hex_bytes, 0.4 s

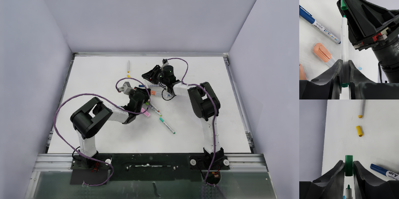R -18 860 665, -69 29 66, 47 88 11, 11. L -5 859 555, 18 27 95, 48 -86 15, 11. Camera 954, 1 87 50, 100 -1 0

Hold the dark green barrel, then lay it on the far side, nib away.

8B482A8C37AE809747FFF7BF8187EC8087B7839FFF
